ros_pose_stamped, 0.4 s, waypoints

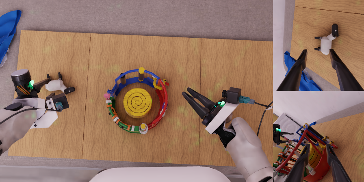R 303 -111 112, 71 71 -3, 48 -51 -72, 26. L 321 237 108, 55 -30 -78, -83 -18 -53, 37. Camera 141 26 1058, 18 0 -98, -3 -100 0
right_pose: {position: {x: 0.3029, y: -0.1110, z: 0.1122}, orientation: {x: -0.718, y: 0.005, z: -0.488, w: 0.496}}
right_gripper: {position: 0.0263}
left_pose: {position: {x: 0.3208, y: 0.2366, z: 0.1081}, orientation: {x: -0.695, y: 0.637, z: -0.323, w: 0.081}}
left_gripper: {position: 0.0374}

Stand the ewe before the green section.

right_pose: {position: {x: 0.3027, y: -0.1110, z: 0.1122}, orientation: {x: -0.717, y: 0.005, z: -0.489, w: 0.496}}
right_gripper: {position: 0.0256}
left_pose: {position: {x: 0.3200, y: 0.2548, z: 0.0628}, orientation: {x: -0.678, y: 0.652, z: -0.326, w: 0.094}}
left_gripper: {position: 0.0372}
